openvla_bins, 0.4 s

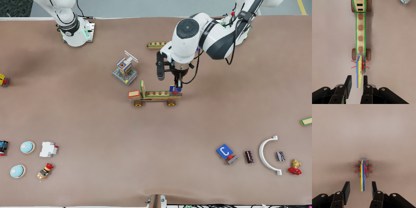R -946 -184 1051, 1 35 94, -100 -4 2, 43. L 100 -105 892, 1 35 94, -1 -94 35, 24. Camera 1038, -2 -35 -94

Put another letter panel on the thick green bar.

128 128 128 128 128 128 123 128 128 128 128 128 128 69
